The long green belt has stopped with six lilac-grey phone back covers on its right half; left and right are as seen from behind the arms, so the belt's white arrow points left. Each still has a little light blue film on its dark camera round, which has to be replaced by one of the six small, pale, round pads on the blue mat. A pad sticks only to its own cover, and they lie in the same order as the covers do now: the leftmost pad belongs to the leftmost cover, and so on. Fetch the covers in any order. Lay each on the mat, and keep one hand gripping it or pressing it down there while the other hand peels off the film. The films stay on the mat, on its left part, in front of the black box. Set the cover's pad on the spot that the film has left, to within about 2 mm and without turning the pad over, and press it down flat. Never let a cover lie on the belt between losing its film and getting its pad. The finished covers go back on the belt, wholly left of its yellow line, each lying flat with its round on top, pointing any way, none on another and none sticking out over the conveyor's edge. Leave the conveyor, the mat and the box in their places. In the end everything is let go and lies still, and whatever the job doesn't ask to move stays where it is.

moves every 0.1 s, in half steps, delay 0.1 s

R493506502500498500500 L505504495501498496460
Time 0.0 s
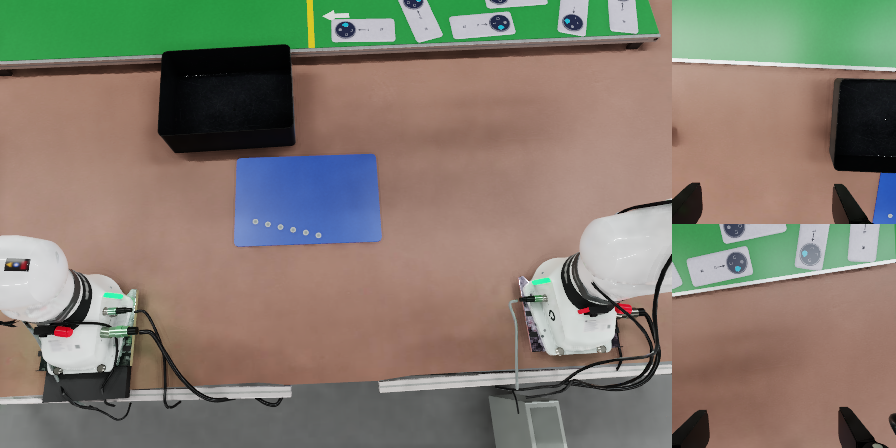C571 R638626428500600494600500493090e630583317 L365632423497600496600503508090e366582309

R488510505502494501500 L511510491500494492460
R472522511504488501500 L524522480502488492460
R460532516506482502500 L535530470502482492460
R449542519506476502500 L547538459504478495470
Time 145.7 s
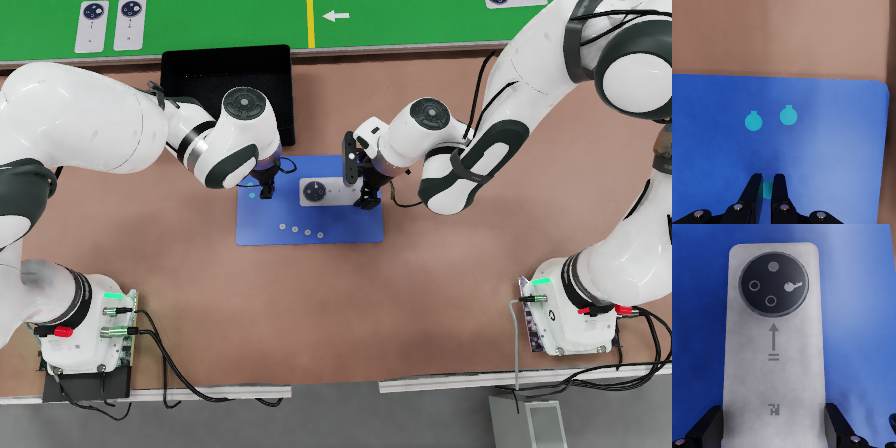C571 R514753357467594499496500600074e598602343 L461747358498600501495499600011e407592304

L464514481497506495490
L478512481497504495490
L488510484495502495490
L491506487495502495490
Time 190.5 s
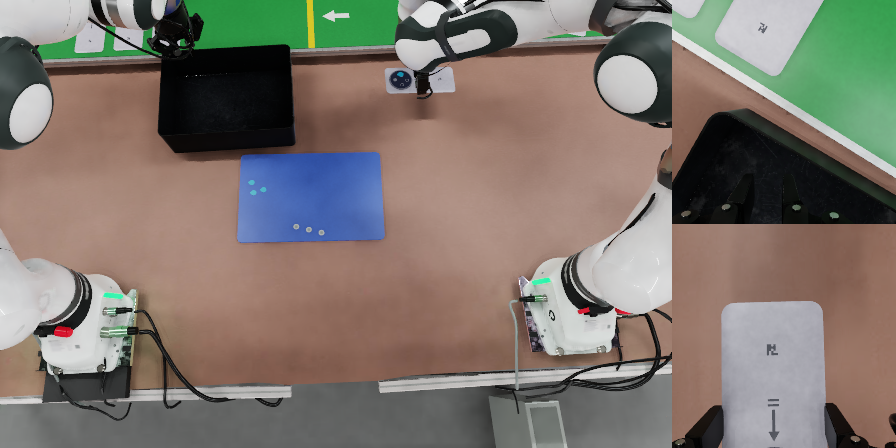C571 R553731419518598499504498400074e600598339 L413723433496600507582499557023e396596327

R462486412505496495490 L503486432498480501500
R464486413505496495490 L504486433499478502500
R468486416505496495490 L504486433499478502500
R468488416505496495490 L504486433498478501500
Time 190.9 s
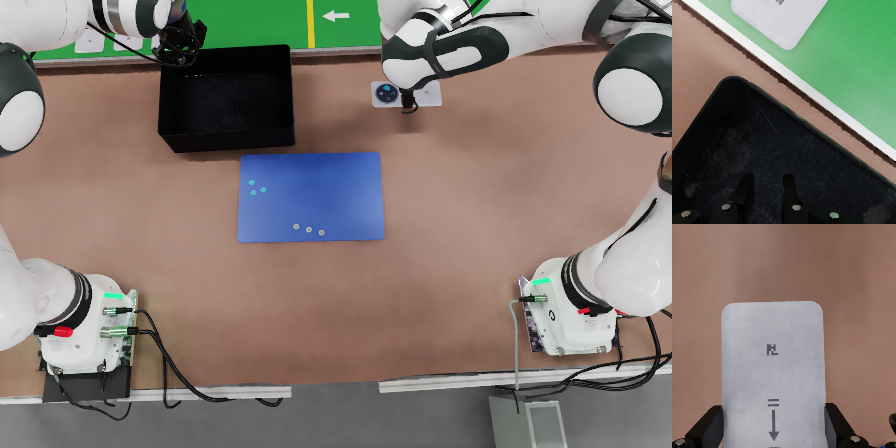C571 R545731410518598499504498400074e598598336 L416723428496600506577499564023e395594324

R467490418505496495490 L504486433498480501500
R467492418505496495490 L504486435498480501500
R467494418505496495490 L504488435498480501500
R469496419505496495490 L504488433498480501500
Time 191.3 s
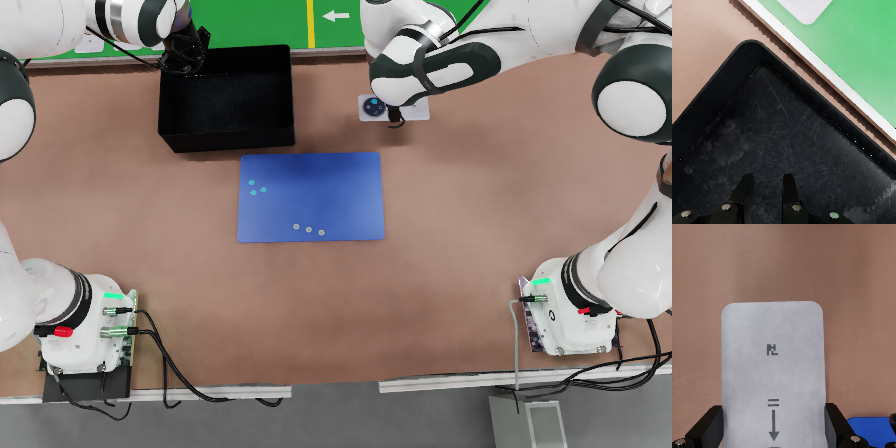C571 R537732401518598499503498400074e596597334 L419723422496600505571500571023e395592321

R468500420505496495490 L504488433498480501500e460470466
R468504420505496495490 L504488433499480502500
R468508422505496495490 L506488433500480500500
R467512424505496495490 L506488433499480498500
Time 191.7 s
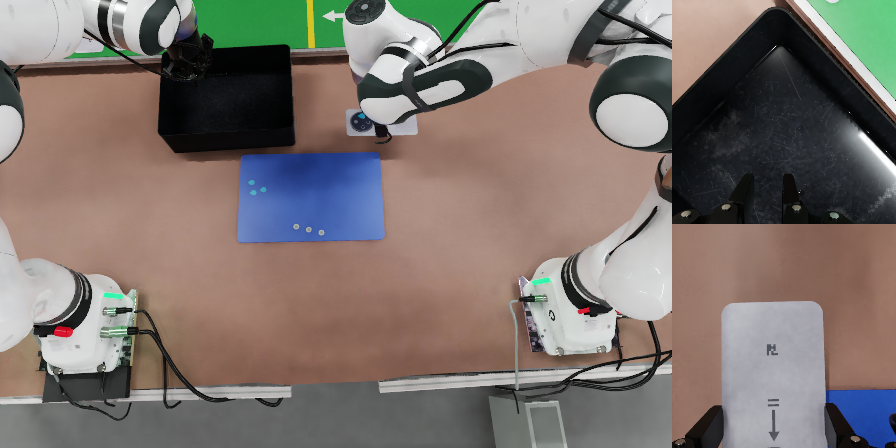C571 R529733392518598498503498400074e593597331 L421723416495600504564500577023e394590319

R465516426505496495490 L509488432499480498500
R462520429505496495490 L509488432498480499500
R461522431505496495490 L509488432498480499500
R459522432505496495490e468508474 L511490432498480499500
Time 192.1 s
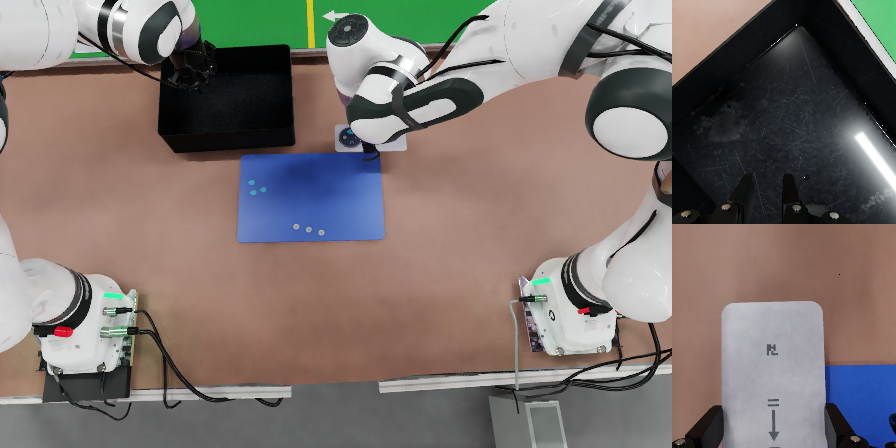C571 R522735381519598498502498400074e590598329 L424723410496600503556500583023e391589316

R456522436505496495490e464510471 L508490434500480500500
R454522435505496497490 L508490436500480500500
R451522432 L506490433500480500500
R449522431 L506490433498480499500
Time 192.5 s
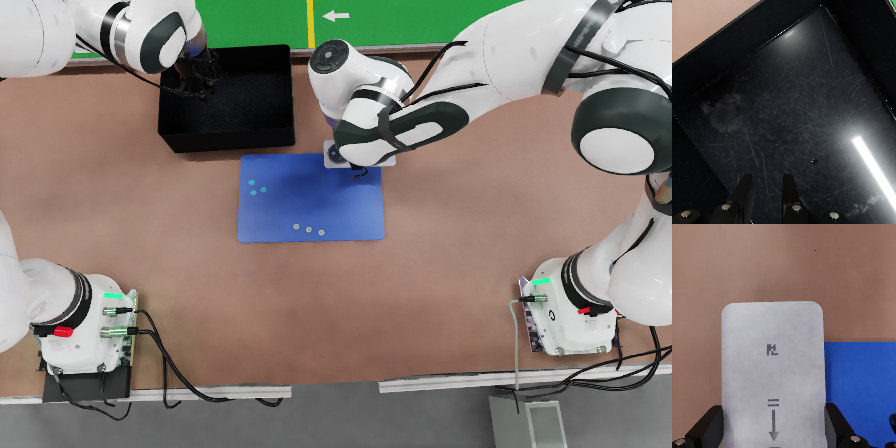C571 R516738374520598500504499400074e586599326 L427723405496600502550500587023e390587314

R451522432 L506490433498480499500
R451522432e461516468 L506490435498480499500
R451526430e456520463 L506490435501480498500
R451530430 L506490435501480498500
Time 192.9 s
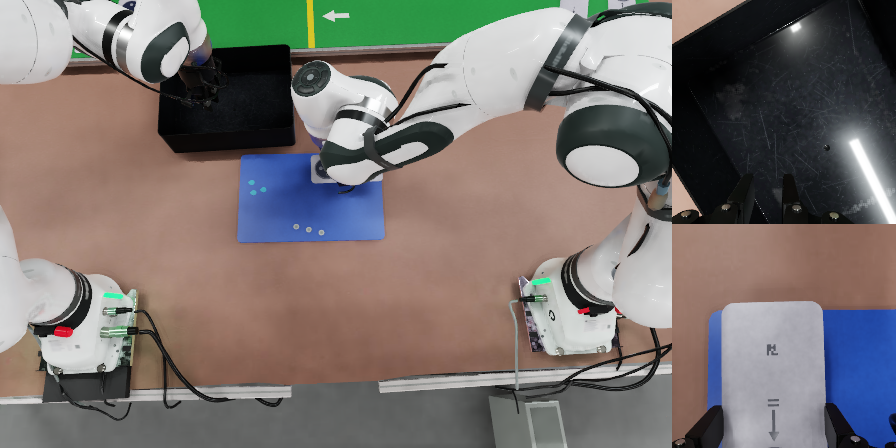C571 R508741366520598500504499400074e581602324 L430723399496600501542500591023e389586312

R460542443 L506490433499480498500
R471552454 L506490433499480498500
R487552473e463528477 L508490434498480499500
R498546485e465524476 L508492434498482499500
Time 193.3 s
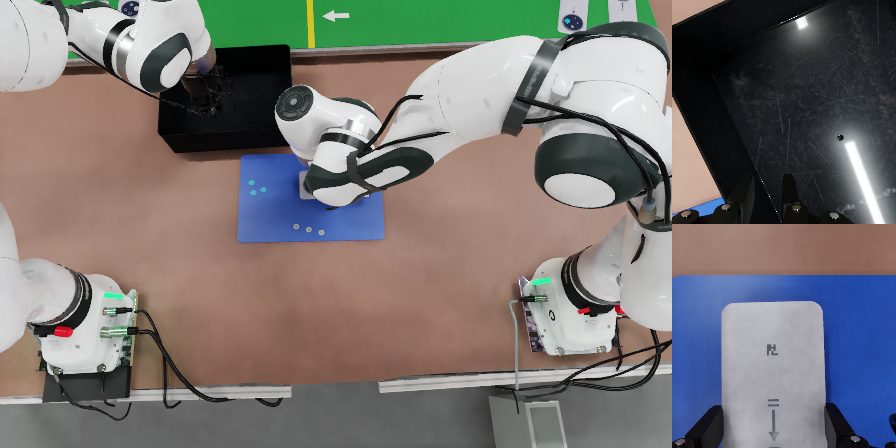C571 R502746358520598500504500400074e575605320 L433723394497600501533500594023e387585310

R501532488 L508492434498482499500
R500520485 L508492434501482498500
R500510484 L508492434501480498500
R504508485e489502474 L508492434501480498500
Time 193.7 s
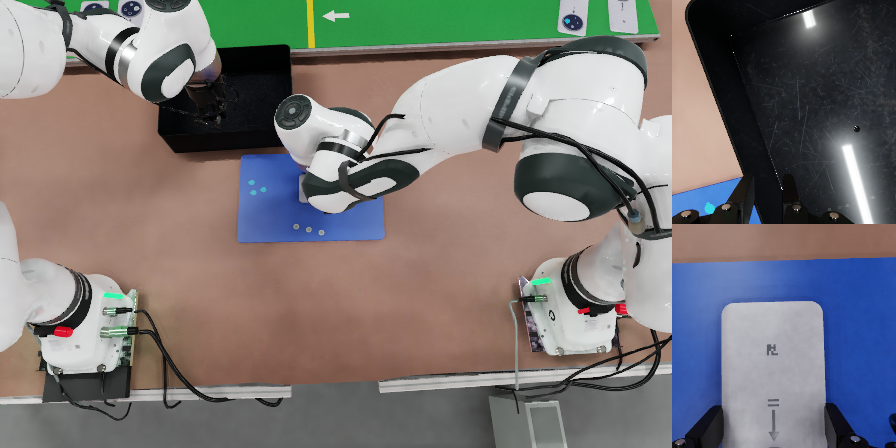C571 R501751359520598501502500400074e571609318 L436723388497600501525500597023e385584308

R504506485e490500470 L509492432499480498500
R504506485 L508492434499480498500
R504506480 L508492436499482498500
R505506481 L506492435501482498500
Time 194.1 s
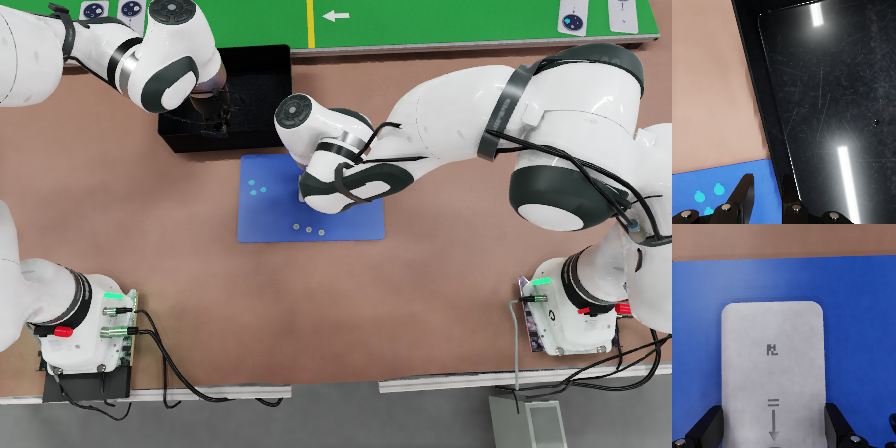C571 R501751359520598501502500400074e570609315 L439723382498600500516500599023e383584307

R507506483e493500475 L506494435500482500500
R508506486e491502473 L506496433500482500500
R508504488501496498517 L508498434499484498500
R508504488501498498517 L508500436499486498500
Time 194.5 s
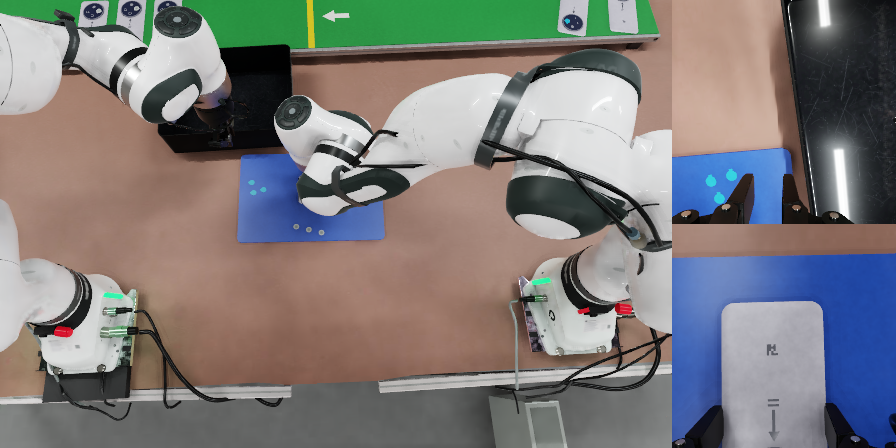C571 R501752358520598501504500400074e569610313 L442724376499600500507500600023e382583306

R509502490501500498517 L505504437499486498500
R509498496498502499507 L505504437501486498500
R510488501499502502500e505490483 L505508437500488500500
R510480501498502506500e512482480 L505508437500490500500
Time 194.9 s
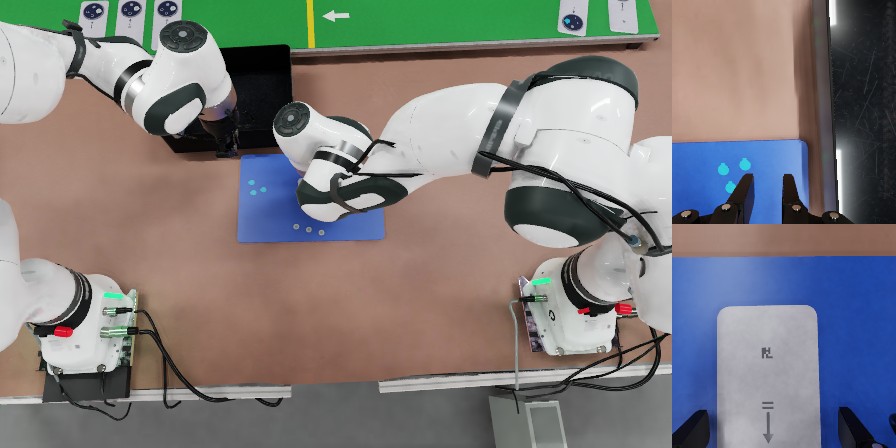C571 R502753357521598501504500400090e568610311 L445725371500600500502500600023e382583305

R517478499499500518500 L504510443498492499500
R527480493500498529500 L503512447500492500500
R544480490497498539500 L500514450500494500500
R558478487496500543500 L498516454
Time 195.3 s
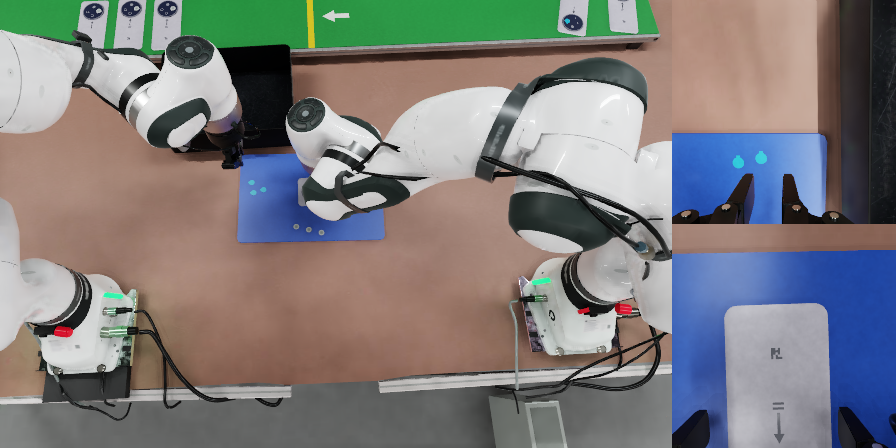C571 R502753359509600502504502400090e570607310 L448728366500600500499500600023e383583304

R552474486495500532500 L496512462
R547472482494500529500 L495512465
R533470480494498527500 L494510469
R524474480494498529500 L494512471
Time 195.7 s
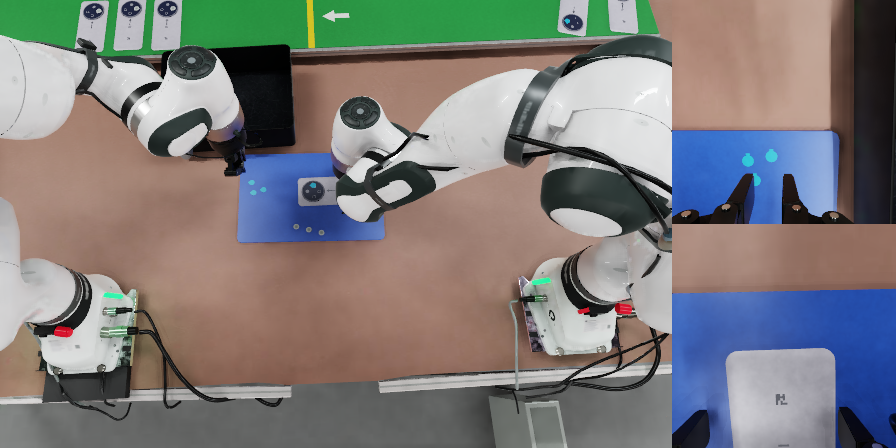C571 R509753359495600502503502400090e576602312 L448729363500600501499499600023e383583304

R519476483495498524500 L493512473
R518476486496498520500 L495512474
R514474487496498520500 L495512474498494501500
R512474487498498522500 L496514472498494501500
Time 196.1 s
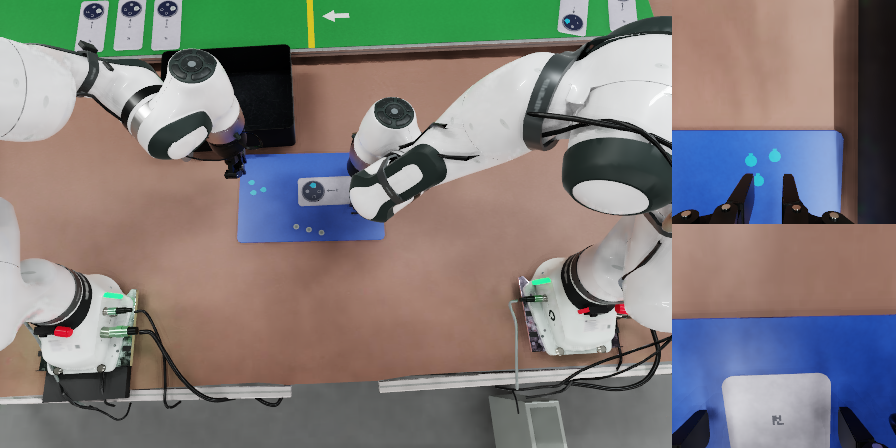C571 R513753359484599501502501400090e581599317 L448729362501600501499499600023e383583304

R508474488497496518500 L495512474498494501500
R509474490498496514500 L495514474498494501500
R505474491499498512500 L497514474498494501500
R499472489499498510500 L497512474498494501500
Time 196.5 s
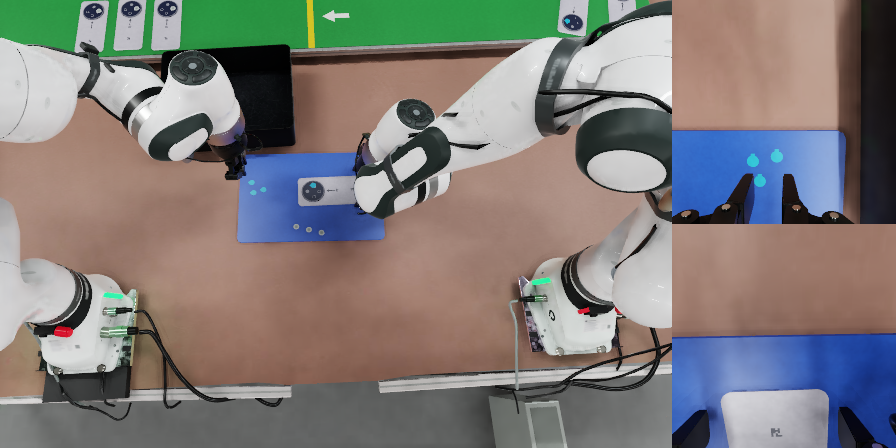C571 R515753358476597500502501400090e584599322 L449730362500600501499499600023e383583304

R495474488498498508500 L496512476498494501500
R493474490498498506500 L496510476498494501500
R493474490498498506500 L494510477498494501500
R491474489 L496510478498494501500
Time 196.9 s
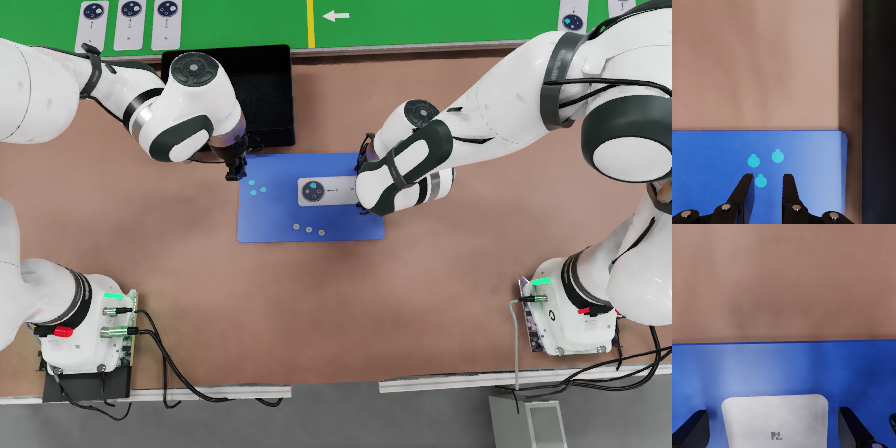C571 R516753358474597500502500400090e586598324 L449730361500600501499499600023e384583303

R494476492 L495508480
R499482496 L496506486
R501490498 L497502495
hold
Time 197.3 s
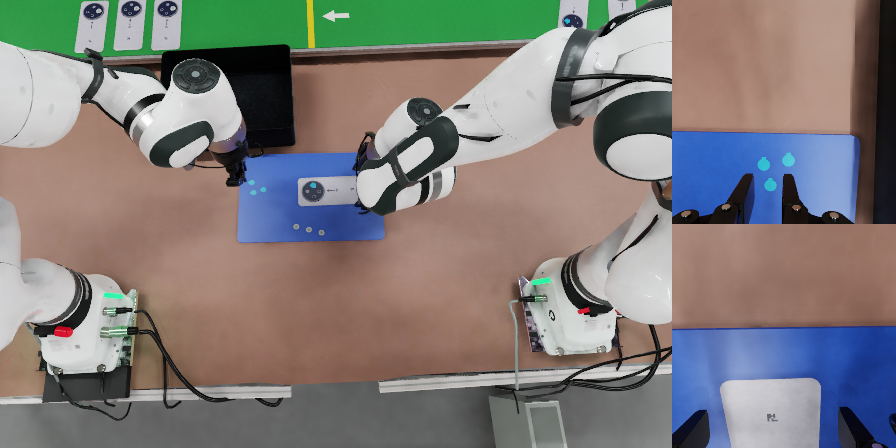C571 R515749357472596500503501400090e588597324 L448731359499600500497500600023e384583303

R501504498 L497498503
R499506498 L499498502
R499506498
R496504499
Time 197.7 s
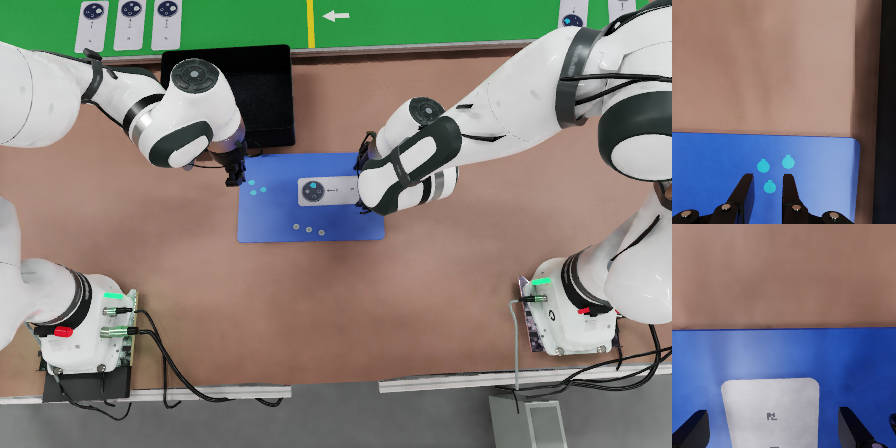C571 R515749357472596500503501400090e589596324 L448732359499600500496500600023e384583303

R496504499
R496504501
R495504503
R495502503
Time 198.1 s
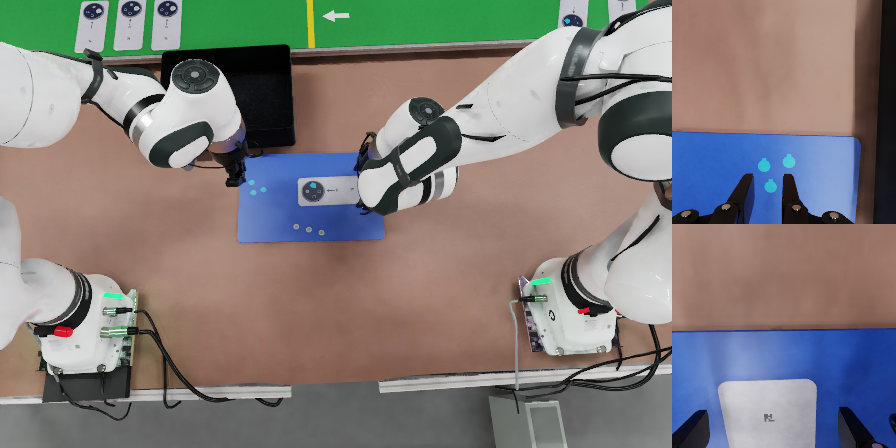C571 R515749357472596499503500400090e589596324 L448732359499600500497500600023e384583303

R495502503
R492508506 L506498502
R488512507 L512498501
R487520509 L529502502
R490528507 L545506504
R492530508 L560510507
R494528507 L571518507
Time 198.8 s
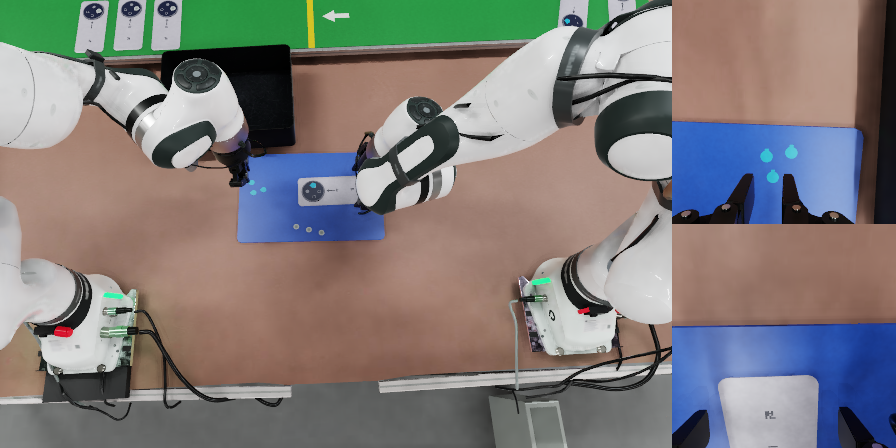C571 R514750357472596499503500400090e588597324 L451731358501600499495501600023e385583303

R494522507 L574524509
R494516507 L576528509
R494512507 L576528511501504504500
R494510507 L574526510498504506500
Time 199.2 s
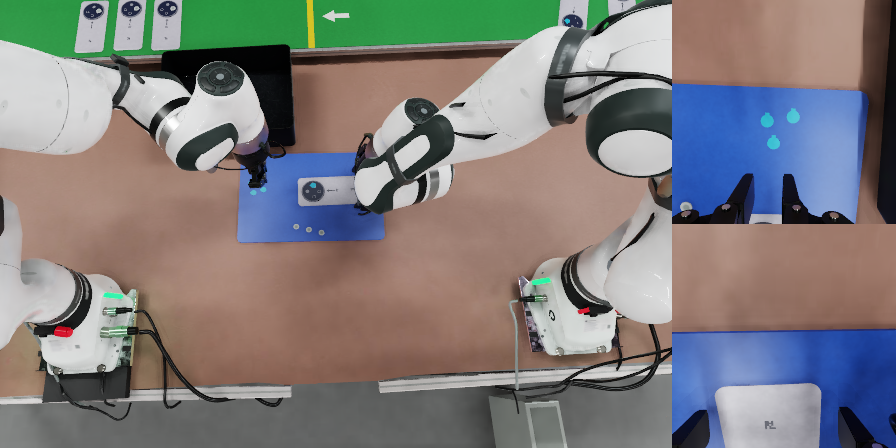C571 R514752357473596498504499400090e587598326 L462732358502600500495500600023e393585303

R494508507502500501493 L574524510498502506500
R496508505502498501493 L573524508498502506500
R497504503502498501491 L573524506498502506500
L574524504496502505500
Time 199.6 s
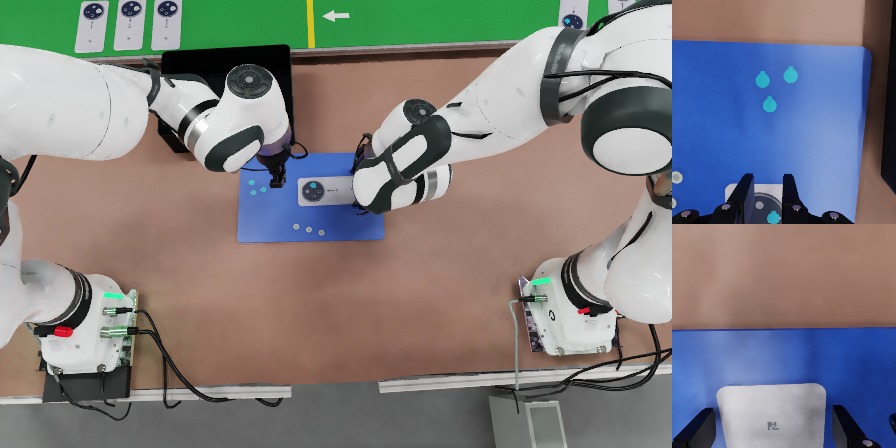C571 R514753358472596499504500400083e586599327 L472734359502600501496499600023e401589303

R500500500500500500494 L574526504496502505500
L567526504
L553524505
R503498497 L541530503
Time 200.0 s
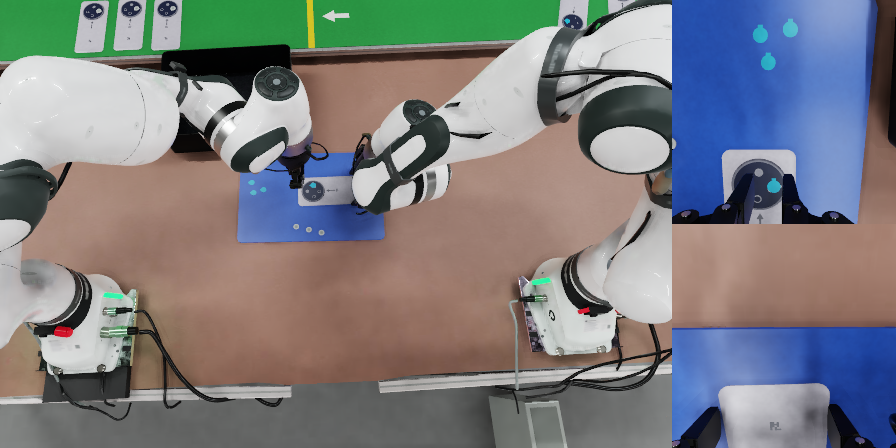C571 R513753358472596499504500400077e586600327 L483736360502600501497499600023e409593304

R503498497 L531532502
R503498497 L525534501
R503498497 L518528501
R503498497500500500483 L512528501
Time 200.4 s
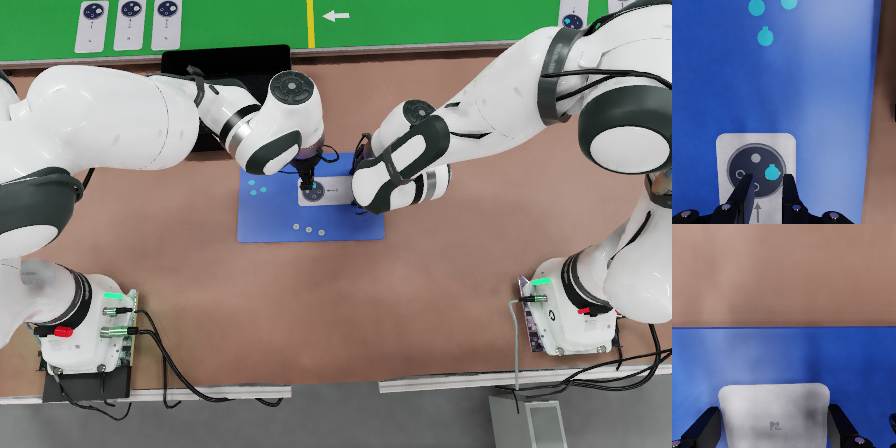C571 R513753358472596499504500400077e586600327 L487740360501600501497499600023e413596304

R503498497500500500483 L510528503
R503496497501500498484 L506528502
R507496496499500498487 L506526502
R507496496499500498487 L506524502
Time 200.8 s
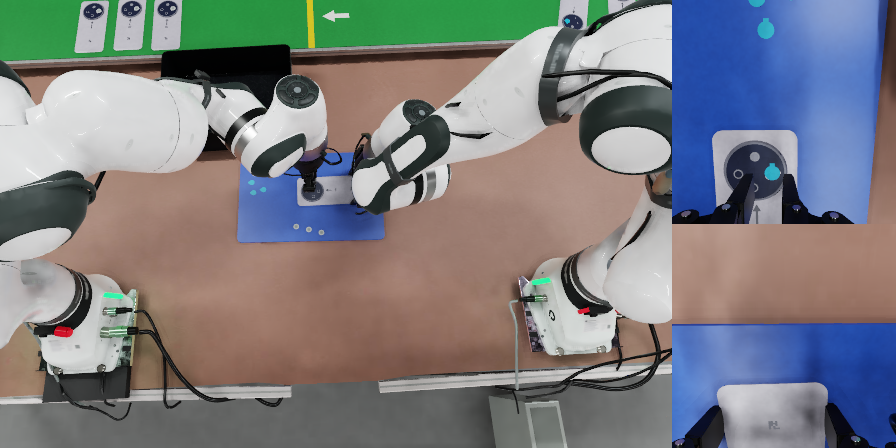C571 R513753358472596499504500400074e586599327 L487742360501600501497499600023e415598304

R507496498501500498487 L505524504
R507496498 L505520504
R507496498 L507516506
R507496498 L507514506
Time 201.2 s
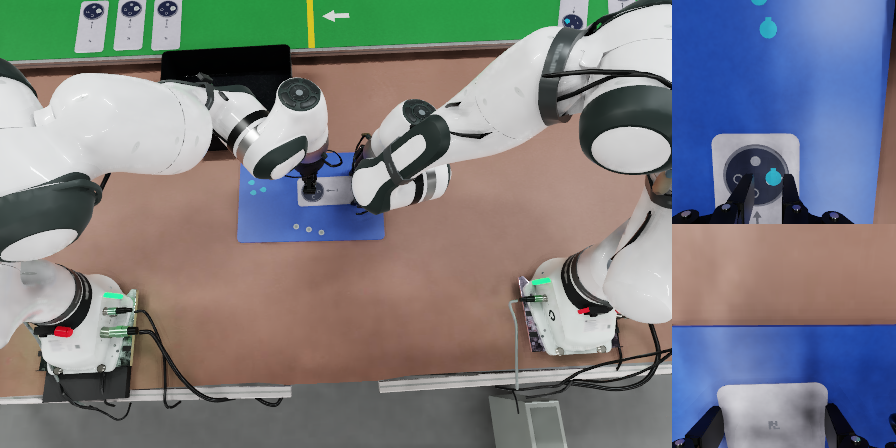C571 R513753358472596499504500400074e586599327 L487744359500600501496499600023e416599304

R507496498 L507512506
R507496498 L507512506
R507496498 L505512505
R505496497 L505512505
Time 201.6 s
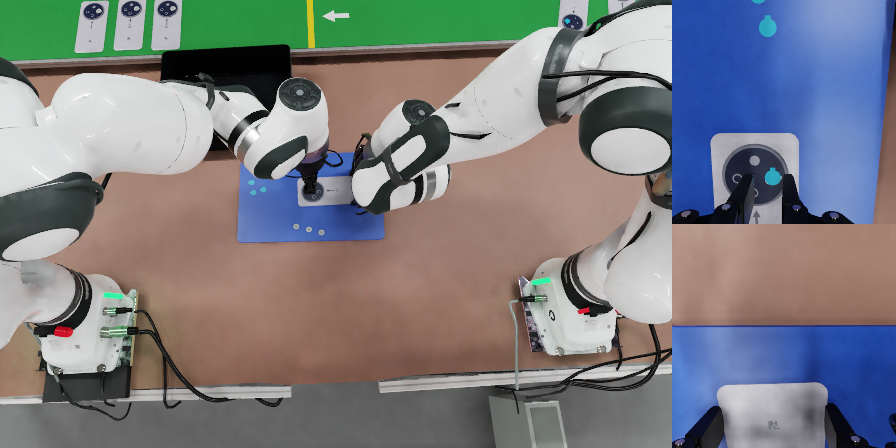C571 R513753358472596499504500400074e586599327 L487744359500600500496500600023e417599305

R505496497 L503510503
R505496497 L502506501
R505496497
R504496499
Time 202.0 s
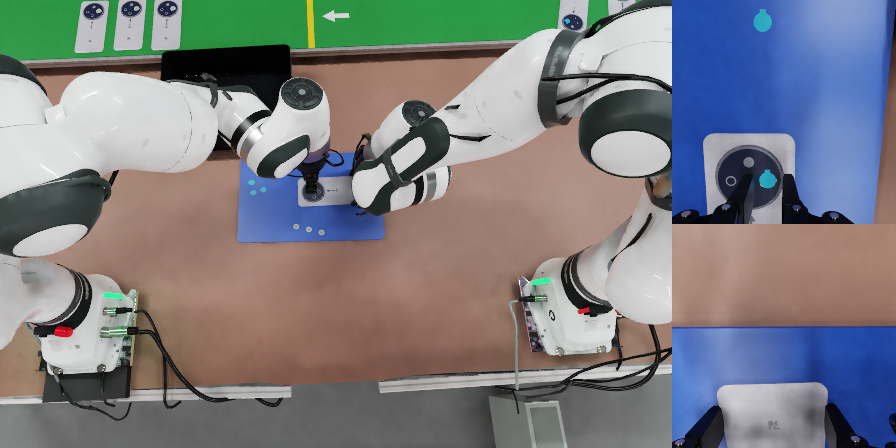C571 R513753358473596499504501400074e586599326 L488746360500600500496500600023e418600306

R500496500 L499496498
R498496501 L498496499
R495496503 L498496499
R495496503 L496496499
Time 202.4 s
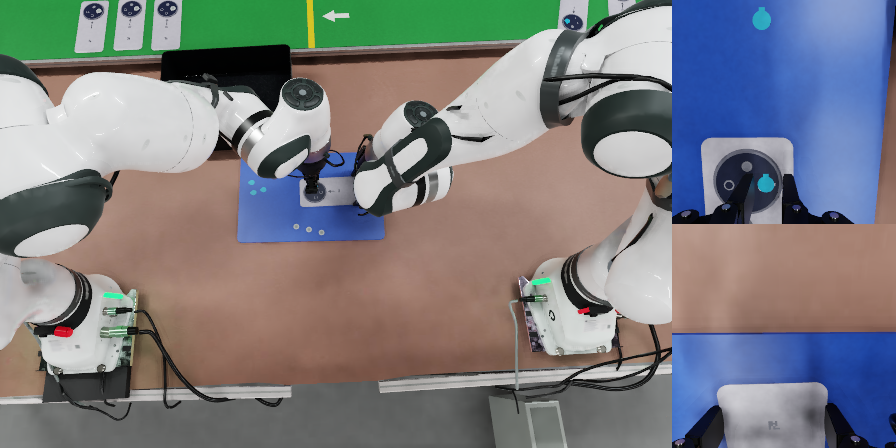C571 R514753358473596499504501400074e586599326 L488746360500600500497500600023e418601306

R496498501 L496496499
L496496499
L496496499
L496496499
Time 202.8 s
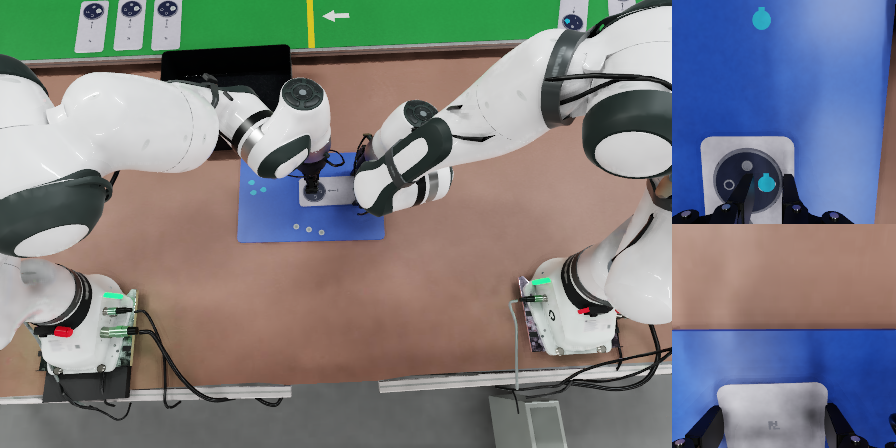C571 R514752358473596500504501400074e586599326 L488746360500600500497500600023e418601306

R498504501 L501502496
R498508501 L505506495500498500500
R498508501 L505508495
R498510501 L505510495
R498512501 L505514495
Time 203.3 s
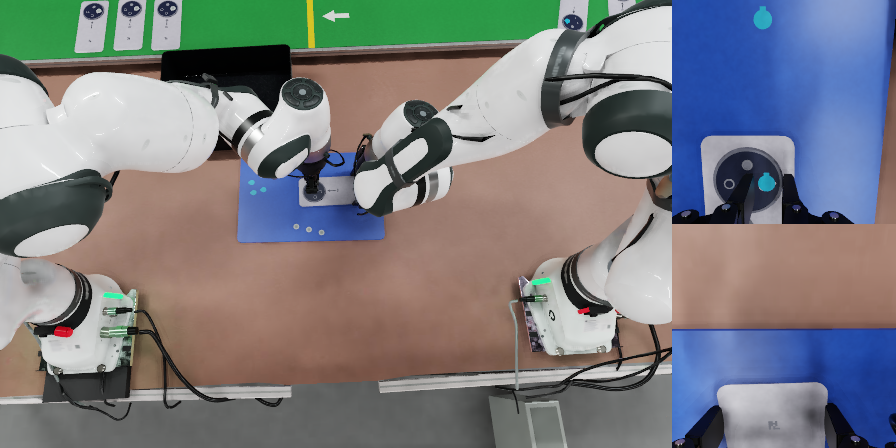C571 R514752358473596500504501400074e586599326 L488746360500600500496500600023e418601306

R498512501 L505518495
R498512501 L504522495
R498512501 L503522497
R498512501 L504522499
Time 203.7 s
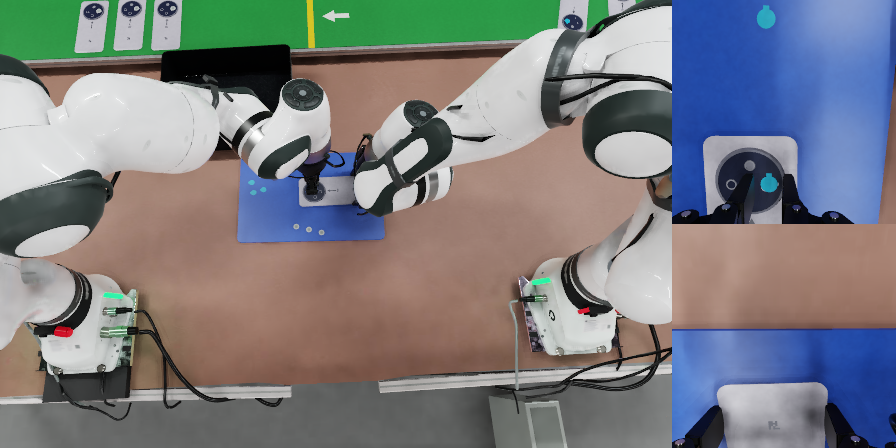C571 R514752358473596500504501400074e586599326 L488746359500600499496501600023e418601306

R498512501 L506520502
R498512501 L508518502
R498510501 L508518502
R495508503 L508518502
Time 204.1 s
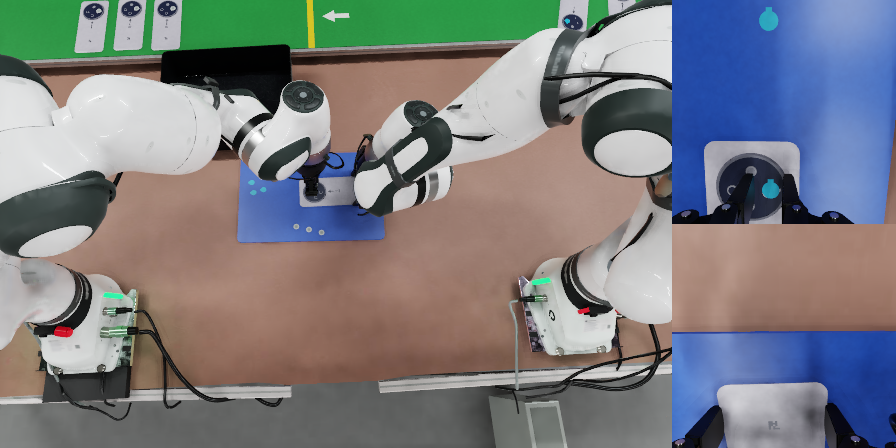C571 R514753357473596499504500400074e586599326 L488747359499600499496501600023e419601306

R495506503 L508518502
R495506503 L509516505
R497506503 L509516505
R498506501 L509514505
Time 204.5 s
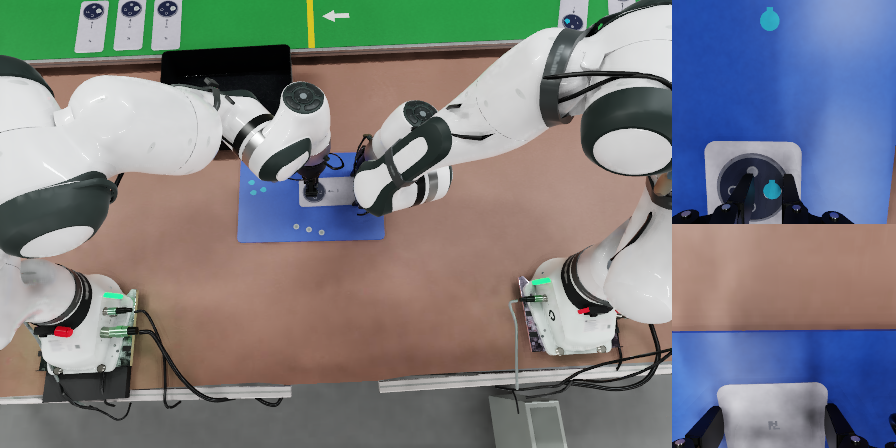C571 R514753358472596499504500400074e586599326 L488748359499600499496501600023e419602306

R499506502 L509514505
R502506501 L507512504
R502506501 L505510504
R502506501 L503504503
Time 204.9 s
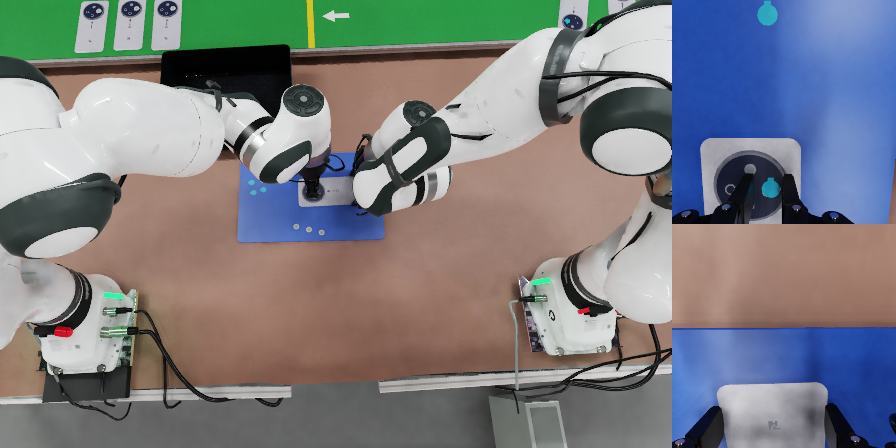C571 R513753358472596499504500400074e586599326 L488749359500600500496500600023e420602306

R502506501 L503502503
R502506501 L503502503
R502506501 L503502503
R502506501
R502506501
R502506501 L502502501500500500481
R502506501 L502502501500500500481
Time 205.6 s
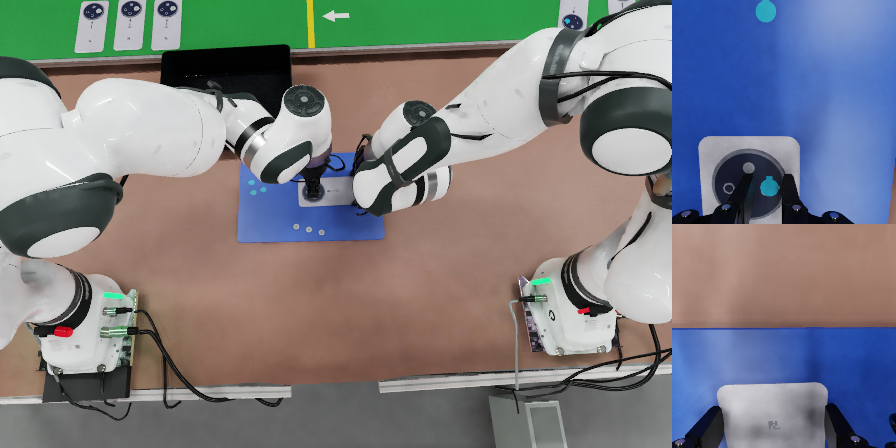C571 R513753358472596499504500400074e586599327 L489749359500600500496500600023e420603306

R502506501 L500502500500500500482
R502506501 L499502498500500500494
R502506501 L499502498500500500494
R502506501 L499502498500500500494
R502506501
R502506501
R502506501
R502506501
R502506501 L499496498
R502506501 L501492498
R502506501 L501486498
R502506501 L501480498
R502506501 L501474498
R502506501 L501466498
R502506501 L501462498
R502506501 L501456498
R502506501 L501456498
R502506501 L498458499
R502506501 L498458499
R502506501 L498458499
R502506501 L498458499
R502506501 L498458499
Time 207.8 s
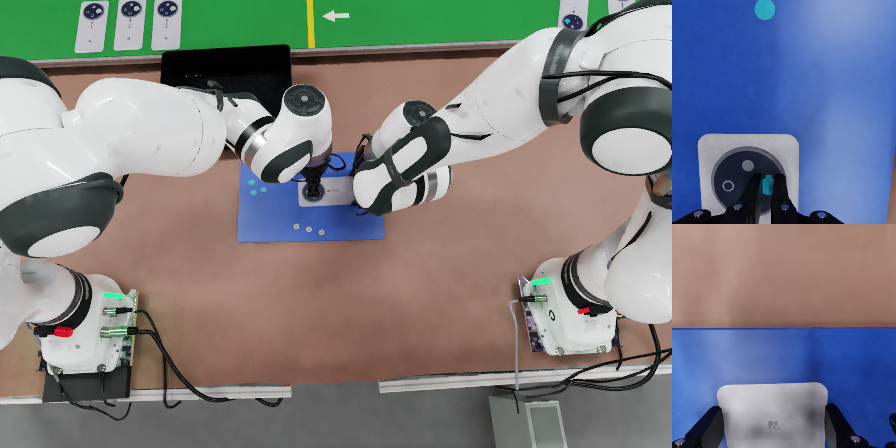C571 R513753358472596499504500400074e586599327 L489749360500600500496500600011e420602306

R502506501 L496462499
R502506501 L489474495
R502506501 L485490496
R502506501 L483504495
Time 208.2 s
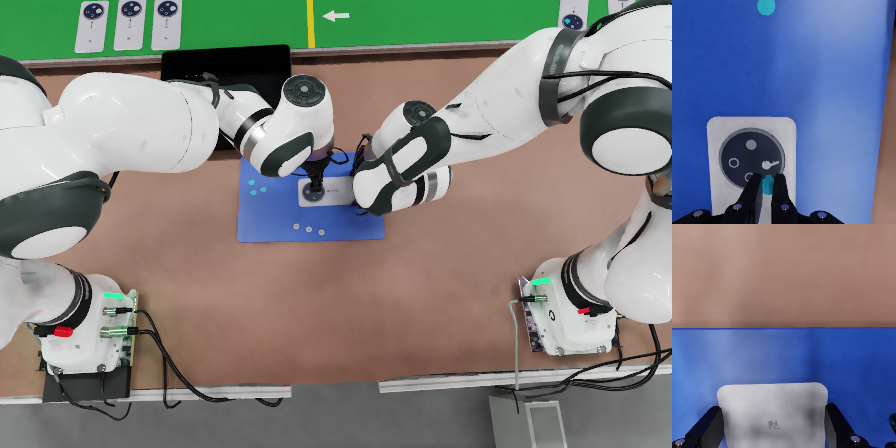C571 R513753358472596499504500400074e586599327 L491743360502600499496501600011e418600305

R502506501 L484512498
R502506501 L488512497
R502506501 L496506499
R502506501 L504502501
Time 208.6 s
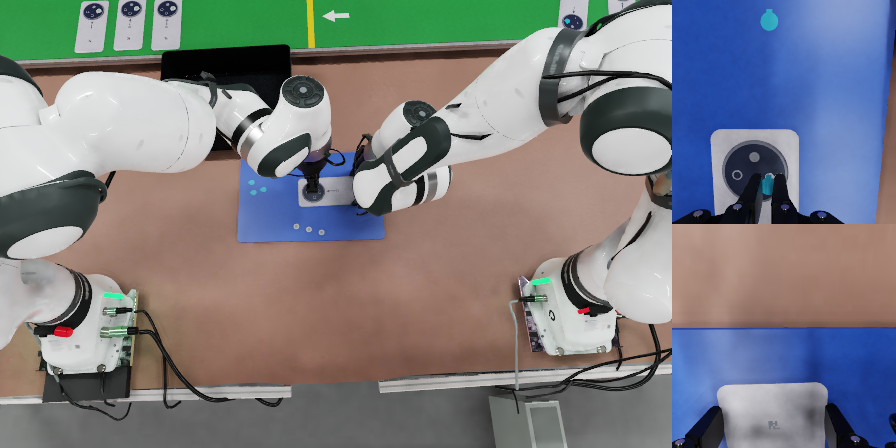C571 R513753358472596499504500400074e586599327 L488744359500600499496501600011e417600305

R502506501 L505500504
R502506501 L507500504
R502506501 L505500504
R502506501 L505500504
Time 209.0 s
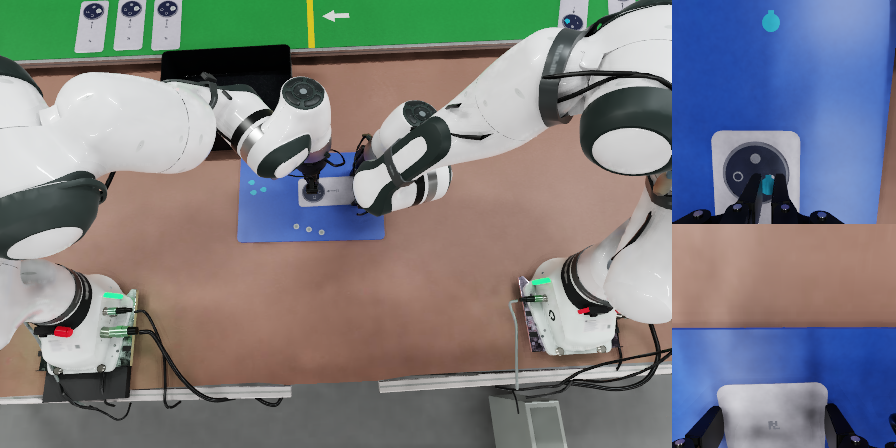C571 R513753358472596499504500400074e586599327 L489744359500600500496500600011e417600305

R502506501 L503502503
R502506501
R502506501
R502506501
R502506501 L494502500
R502506501 L487502503
R502506501 L468502503
R502506501 L448500506
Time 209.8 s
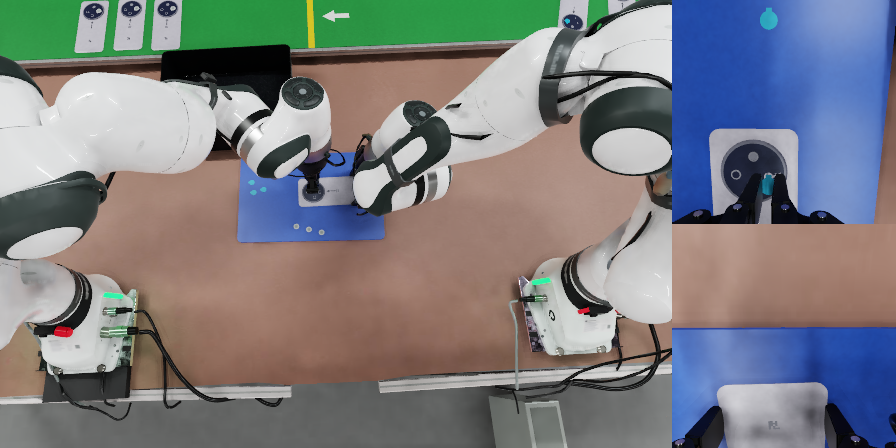C571 R513753358472596499504500400074e586599327 L488744359500600500496500600011e417600305

R502506501 L429498507
R502506501 L419492506
R502506501 L414486503
R502506501 L412482502
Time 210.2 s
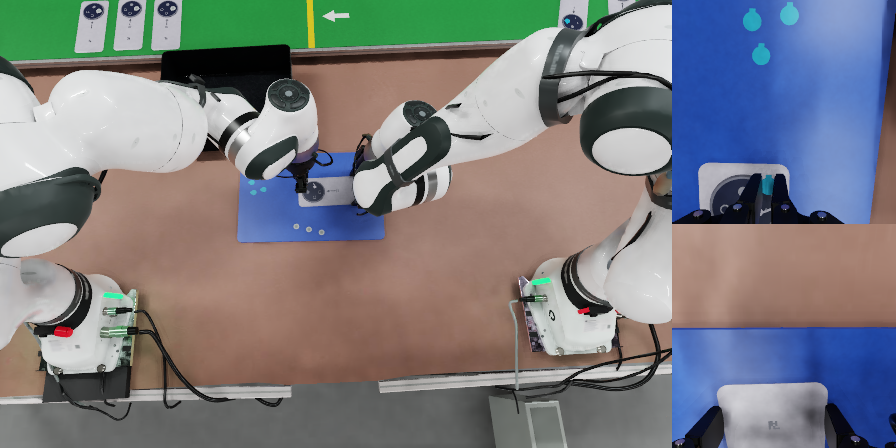C571 R513753358472596499504500400074e586599327 L481746361499600501494499600011e415598305

R502506501 L413482500
R502506501 L413482500497506497490
R502506501 L413484500499506498490
R502506501 L415484501
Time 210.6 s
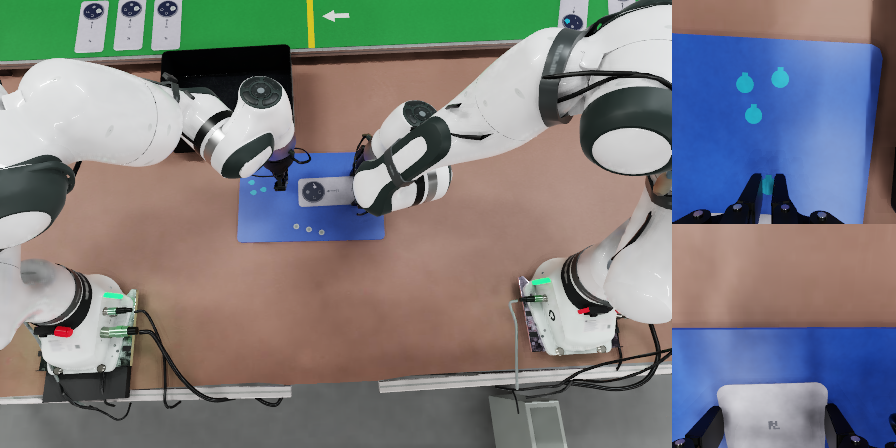C571 R513753358472596499504500400074e586599327 L467745362499600501494499600011e409594306

R502506501 L425496502
R502506501 L438506499
R502506501 L459514499
R502506501 L475522499
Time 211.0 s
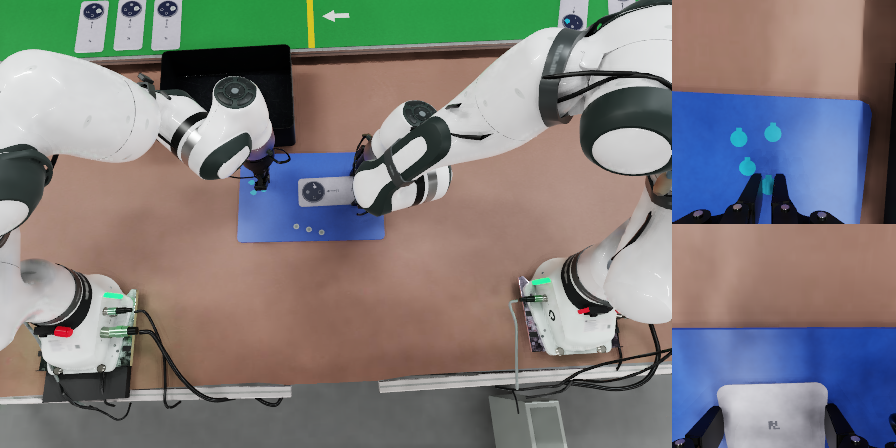C571 R513753358472596499504500400074e586599327 L459746363499600501494499600011e406592306

R502506501 L490518497
R502506501 L499518498
R502506501 L500514500
R502506501 L501514502
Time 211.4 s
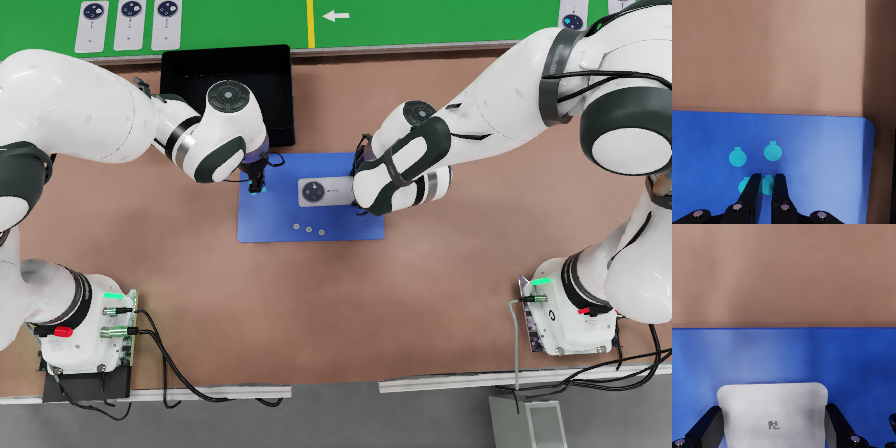C571 R513753358472596499504500400074e586599327 L456748362499600502496498600011e405592307

R502506501 L501512502
R502506501 L501512502
R502506501 L501510502497500497515
R502506501 L501510502497500497515
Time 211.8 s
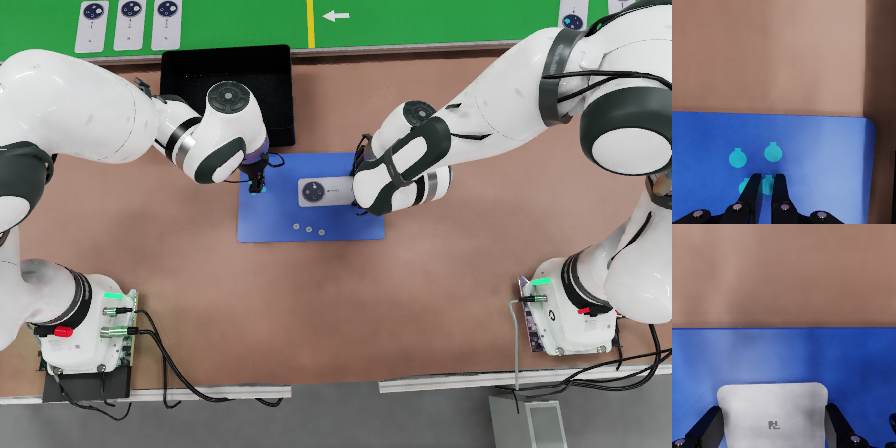C571 R513753358472596499504500400074e586599327 L456748362499600501496498600011e406592307

R502506501 L501510504496500499515
R502506501 L501506504498500499506
R502506501 L503502503
R502506501 L508498502
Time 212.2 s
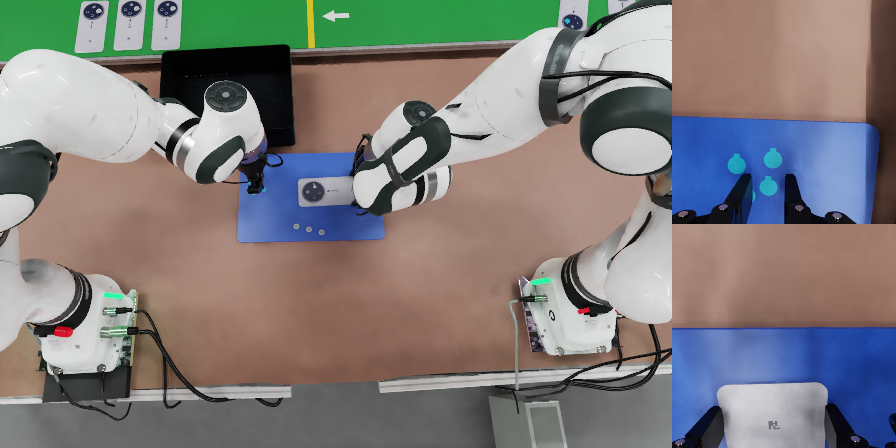C571 R513753358472596499504500400074e586599327 L456749362500600500496500600026e406593308

R502506501 L508486500
R502506501 L506474500
R502506501 L513468483
R502506501 L519462468
